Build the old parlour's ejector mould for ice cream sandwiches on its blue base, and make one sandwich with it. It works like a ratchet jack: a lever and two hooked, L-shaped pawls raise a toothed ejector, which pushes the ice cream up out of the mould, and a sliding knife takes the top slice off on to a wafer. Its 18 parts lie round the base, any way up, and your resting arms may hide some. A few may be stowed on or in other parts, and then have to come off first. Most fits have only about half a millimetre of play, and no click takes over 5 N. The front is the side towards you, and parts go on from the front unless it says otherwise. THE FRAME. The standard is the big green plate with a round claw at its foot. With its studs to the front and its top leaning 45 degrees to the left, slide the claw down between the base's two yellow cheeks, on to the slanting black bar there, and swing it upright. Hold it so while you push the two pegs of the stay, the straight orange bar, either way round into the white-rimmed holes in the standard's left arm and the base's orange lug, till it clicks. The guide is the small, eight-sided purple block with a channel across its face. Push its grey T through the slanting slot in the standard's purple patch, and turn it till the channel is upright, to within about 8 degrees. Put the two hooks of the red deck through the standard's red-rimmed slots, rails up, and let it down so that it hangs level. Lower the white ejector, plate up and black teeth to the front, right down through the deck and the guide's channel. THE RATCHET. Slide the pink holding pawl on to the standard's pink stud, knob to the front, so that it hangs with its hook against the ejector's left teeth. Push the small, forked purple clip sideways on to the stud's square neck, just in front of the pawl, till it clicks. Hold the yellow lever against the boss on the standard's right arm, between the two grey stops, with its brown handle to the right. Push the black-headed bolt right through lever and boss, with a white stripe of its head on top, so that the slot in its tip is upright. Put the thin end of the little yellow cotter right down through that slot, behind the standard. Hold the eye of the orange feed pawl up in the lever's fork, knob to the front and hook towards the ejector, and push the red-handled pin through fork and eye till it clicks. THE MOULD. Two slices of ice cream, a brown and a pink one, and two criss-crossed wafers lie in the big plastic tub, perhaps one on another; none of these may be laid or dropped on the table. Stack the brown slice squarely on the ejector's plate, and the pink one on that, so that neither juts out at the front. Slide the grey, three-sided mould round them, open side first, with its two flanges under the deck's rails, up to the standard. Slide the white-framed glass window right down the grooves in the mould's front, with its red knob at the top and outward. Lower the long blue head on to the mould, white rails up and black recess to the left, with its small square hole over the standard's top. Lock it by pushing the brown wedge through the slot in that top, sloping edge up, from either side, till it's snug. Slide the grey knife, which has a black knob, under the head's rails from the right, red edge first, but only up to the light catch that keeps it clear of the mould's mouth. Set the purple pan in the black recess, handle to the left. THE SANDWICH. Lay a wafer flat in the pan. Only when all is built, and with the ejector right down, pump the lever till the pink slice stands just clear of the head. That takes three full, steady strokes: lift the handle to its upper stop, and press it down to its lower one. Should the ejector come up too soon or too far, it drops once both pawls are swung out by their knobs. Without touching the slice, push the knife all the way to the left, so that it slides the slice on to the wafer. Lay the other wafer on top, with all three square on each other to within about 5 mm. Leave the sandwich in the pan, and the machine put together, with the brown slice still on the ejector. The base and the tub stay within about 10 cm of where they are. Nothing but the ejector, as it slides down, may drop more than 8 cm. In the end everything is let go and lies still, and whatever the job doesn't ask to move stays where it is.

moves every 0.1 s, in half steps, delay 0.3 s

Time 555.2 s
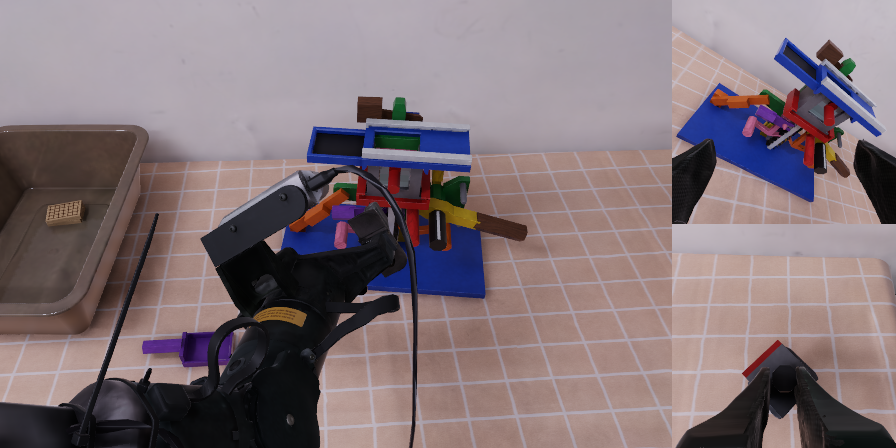C547 R619617373496576564600500506016 L497594338521531593580440502100

R340424503503464500490 L503496497
R342424491503466500490
R345424482503466500490
R347426471503466500490
R350426462501468499490
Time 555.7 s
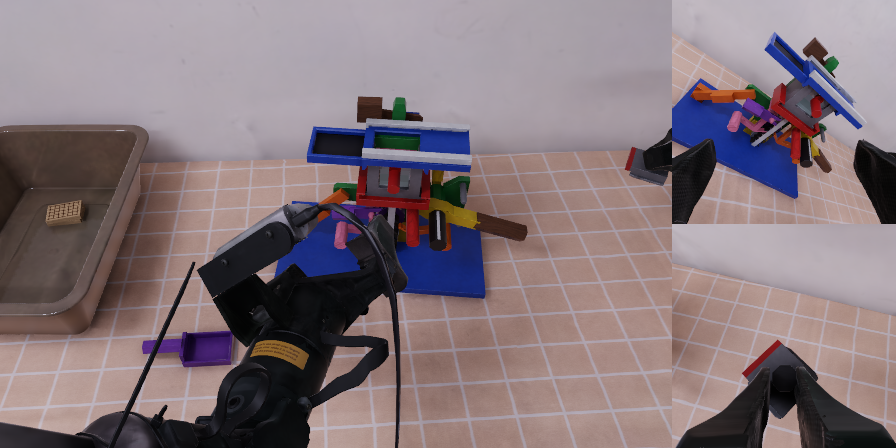C547 R587603376479576561595501532016 L499595336527523594575434495100

R365430454501470499490
R379434451501474499490
R403446456501478499490
R420454461501482499490
R435472474501488499490
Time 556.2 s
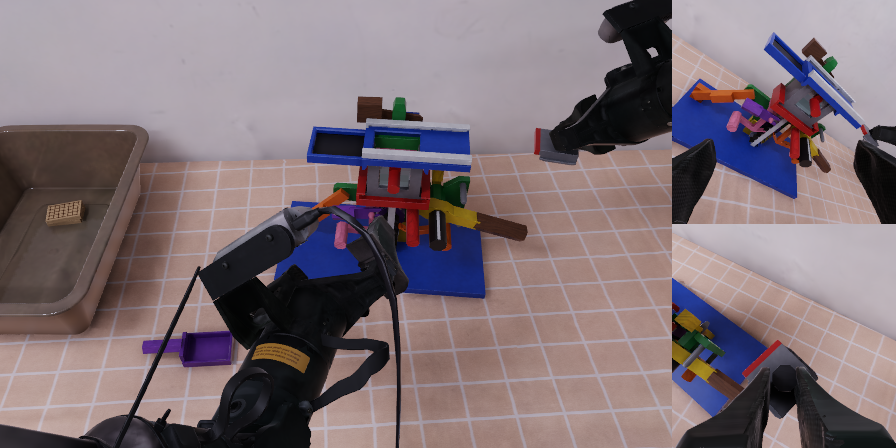C547 R556590370465576554585501553016 L499595336527522594574433494100

R442484484503492500490
R462488493
R483488500
R497488506
R500486506
